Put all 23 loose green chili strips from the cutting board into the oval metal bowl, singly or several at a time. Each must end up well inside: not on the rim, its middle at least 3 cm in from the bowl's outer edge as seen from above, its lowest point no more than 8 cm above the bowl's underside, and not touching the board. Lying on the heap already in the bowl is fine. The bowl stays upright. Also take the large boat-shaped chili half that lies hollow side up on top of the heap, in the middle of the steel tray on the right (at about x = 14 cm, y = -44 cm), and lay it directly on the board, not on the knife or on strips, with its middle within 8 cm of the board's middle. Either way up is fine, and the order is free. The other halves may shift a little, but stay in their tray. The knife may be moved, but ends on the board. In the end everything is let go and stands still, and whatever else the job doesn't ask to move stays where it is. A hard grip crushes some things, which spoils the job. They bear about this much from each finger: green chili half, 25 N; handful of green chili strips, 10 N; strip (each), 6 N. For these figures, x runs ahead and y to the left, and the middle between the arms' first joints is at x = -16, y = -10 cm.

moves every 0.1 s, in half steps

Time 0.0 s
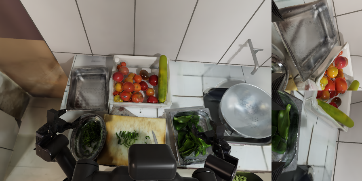C562 R600759344485556582598498519103e581752223 L409762357538557573589498455103e437757254

L506498506500502502500e498500502
L523488519504512506500e494498508
L546476535509524513500e487498519
L571466550513536521500e482496529
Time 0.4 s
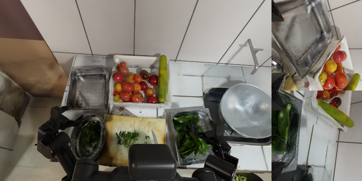C562 R600759344485556582598498519103e581752223 L415759362542556571584506446103e435756256

L596458558516546527500e476494537
L618452561518554533500e471490546
L637452554520562537500e467486552
L653458541523570543500e465482554
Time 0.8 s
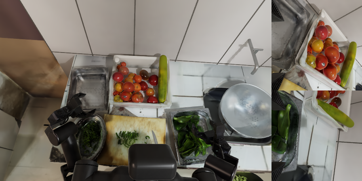C562 R600759344485556582598498519103e581752223 L440751373554560559551532420103e430754265

L660468524525574547500e463478556
L661482504527578548500e461476556
L655500481525580551500e461472554
L642520459523582551500e459468555
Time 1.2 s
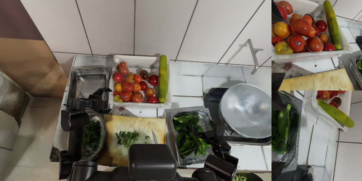C562 R600759344485556582598498519103e581752223 L472749371559571538489555417103e422749275

L623540443521582553500e459464551
L596558428519580551500e461462546
L569572418517578549500e460462540
L541582413513574547500e462460534
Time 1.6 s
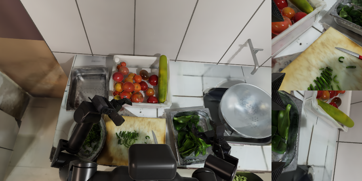C562 R600759344485556582598498519103e581752223 L490761356548586518430550449103e415742283

L515586411509570546500e464460532
L491586414507564542500e466462526
L471580422504558538500e469464520
L460572430500550532500e473468516
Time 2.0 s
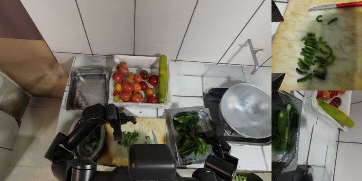C562 R600759344485556582598498519103e581752223 L489777339528596504405528489103e409736288

L456560441500542526500e477472511
L457548451497534522500e481476509
L464534464497524516500e486482507
L477518481499514510500e490488505
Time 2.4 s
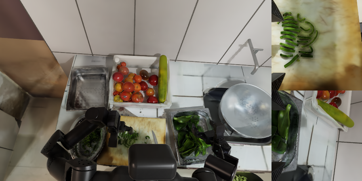C562 R600759344485556582598498519103e581752223 L482786329515599498402515510103e405732289

L490508493500506504500e496494502
L496502500
hold
hold
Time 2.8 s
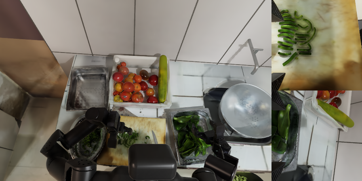C562 R600759344485556582598498519103e581752223 L481787329514599498402514511103e405731289

hold
L498504500
L500508502
L500510502
L502510500e485474515
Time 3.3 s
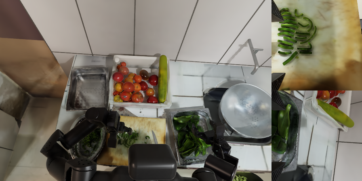C562 R600759344485556582598498519103e581752223 L481788329514599498402515511103e405731290

L504510500e483470517
L492508506
L498508504
L500510502
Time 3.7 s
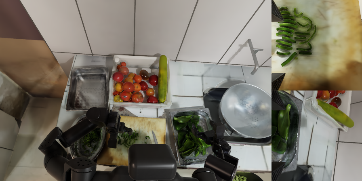C562 R600759344485556582598498519103e581752223 L481790330514599498402514511103e403727292

L502510502e495486510
L504510500e495484510
L496508506
L498508504
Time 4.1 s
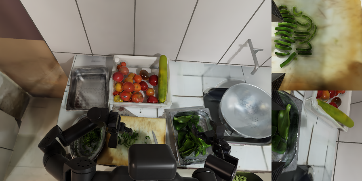C562 R600759344485556582598498519103e581752223 L481792330514599498402514511103e403726293

L500510502
L502510500
L504510500
L504510500e500494508
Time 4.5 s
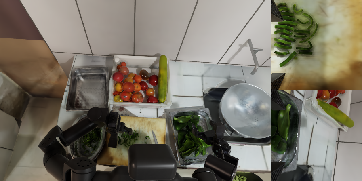C562 R600759344485556582598498519103e581752223 L481794330514599498402514511103e403726293

L504510500e498492508
L498506502
L498506502
L500508502
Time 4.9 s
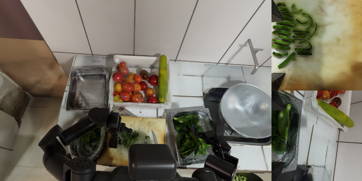C562 R600759344485556582598498519103e581752223 L482795331514599498402514511103e403725294

L500508500
L502508498
L502508498
L502508498
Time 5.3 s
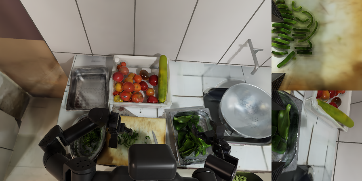C562 R600759344485556582598498519103e581752223 L481796331514599499402514511103e403725294

L504508498
L504508496
L504508496
L500500500
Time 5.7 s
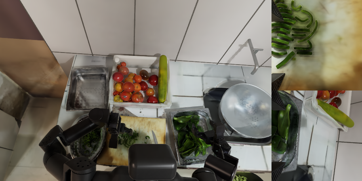C562 R600759344485556582598498519103e581752223 L481797331514599499402514511104e403726294

L500500500
hold
hold
hold
L502498498
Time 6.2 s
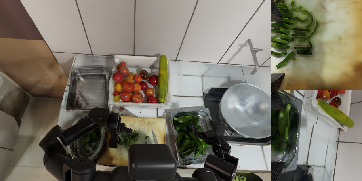C562 R600759344485556582598498519103e581752223 L481797331514599498402514511104e403726294

L502494496
L510494497
L514498499
L522500499
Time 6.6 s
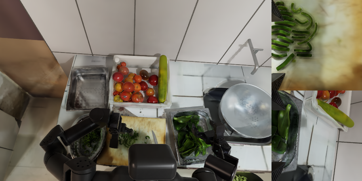C562 R600759344485556582598498519103e581752223 L483796330514599498402514511104e404726294

L526500496
L528498496
L530498496
L530498496
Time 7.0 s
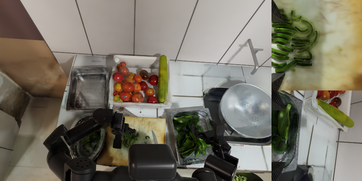C562 R600759344485556582598498519103e581752223 L488797330513599498402514511104e407728296

L530498496
L528498496e511498515
L526498498e511496515
L518496501
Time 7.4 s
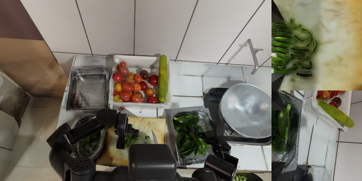C562 R600759344485556582598498519103e581752223 L492797329514599498402514511104e409729298

L518498499
L518500497
L518500497
L512500499
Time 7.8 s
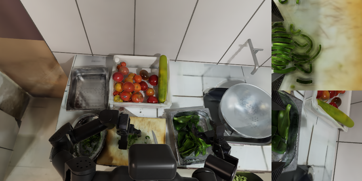C562 R600759344485556582598498519103e581752223 L495796329514599498402514512104e411730299

L510500499e503492512
L512498501e503490514
L512496501
L512498499
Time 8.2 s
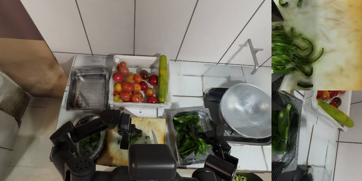C562 R600759344485556582598498519103e581752223 L497796329514599498402514511104e412729300

L512500497
L506504500502500508500
L500506500503500516500
L504504498501500510500e513490521
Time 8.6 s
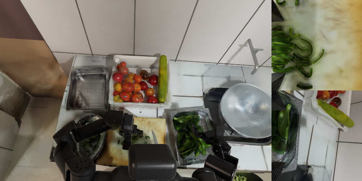C562 R600759344485556582598498519103e581752223 L497798328507600499401507511104e415730302

L504504500501500510500e513486523
L496504504503500516500
L502502502503500510500
L506498500502500502495
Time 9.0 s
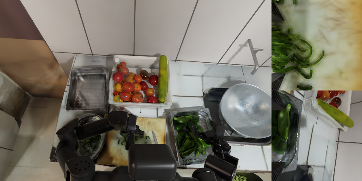C562 R600759344485556582598498519103e581752223 L497798329500600500401500511104e418728305

L500496502500500500495e497480516
L502494500500502500495e495474520
L496494504502502502495
L498494502502500500495
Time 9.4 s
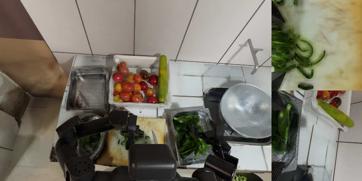C562 R600759344485556582598498519103e581752223 L497798329500600500401500512098e417725308

L500494500500498500495
L500496500500500500495e497482512
L500496500500500500495e497480514
L498494502500500500495
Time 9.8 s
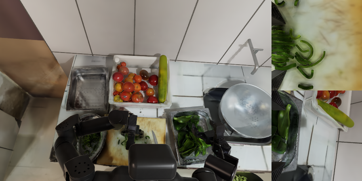C562 R600759344485556582598498519103e581752223 L497797329500600500401500511093e417723309

L498494500
hold
hold
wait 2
L500498500500500500495
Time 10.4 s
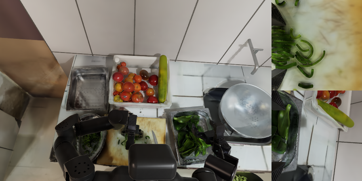C562 R600759344485556582598498519103e581752223 L497796329500600500401500511090e416723309

L500498500500500500495
hold
hold
Le499486510
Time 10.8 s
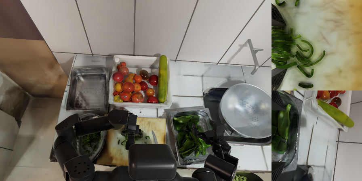C562 R600759344485556582598498519103e581752223 L497796329500600500401500511088e416723309

Le499486510
hold
hold
hold
L500492500
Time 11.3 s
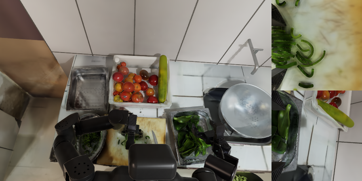C562 R600759344485556582598498519103e581752223 L497796329500600500401500511088e416721310

L500484500
L500462502
L500442504
L502432506e491458521
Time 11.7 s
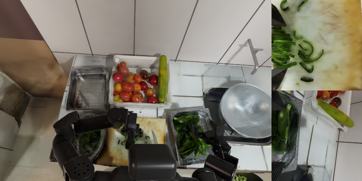C562 R600759344485556582598498519103e581752223 L497788328500600499401500511088e415719311

L502432506e491450525
L499458510
L498484508
hold
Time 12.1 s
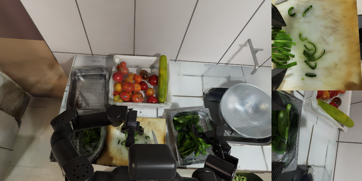C562 R600759344485556582598498519103e581752223 L497781329500600500401500511088e414713314

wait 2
L488502505502500502500e494494500
L463506516506502506500e478480495
L426510531510506507500e457460487
L388510539513506511500e434442476
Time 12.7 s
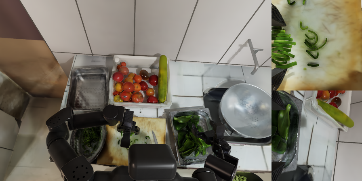C562 R600759344485556582598498519103e581752223 L488783332497600504401496515088e408708312

L356508541513506513500e421428461
L336504532511504513500e414422443
L321498515507502512500e411424423
L323494491502498508500e416432405
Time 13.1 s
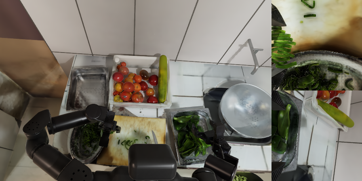C562 R600759344485556582598498519103e581752223 L456784335490599510403488519088e392694300

L338494468498496504500e425444390
L362496444494494498500e437460386
L394498430491492490500e451478383
L426500428491492487500e463492390
